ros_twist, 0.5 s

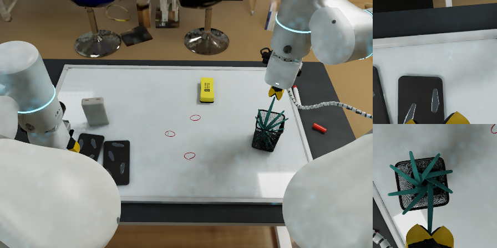R 728 -263 158, -2 0 -100, 45 89 -1, 6. L 594 350 69, 0 0 -100, 19 98 0, 24. Camera 61 34 836, 64 -3 -77, -3 -100 1

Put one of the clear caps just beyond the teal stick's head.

right_twist: {linear: {x: 0.060, y: -0.027, z: 0.164}, angular: {x: 0.00, y: 0.00, z: 0.00}}
right_gripper: {position: 0.000}
left_twist: {linear: {x: 0.000, y: 0.000, z: 0.000}, angular: {x: 0.00, y: 0.00, z: 0.00}}
left_gripper: {position: 0.023}
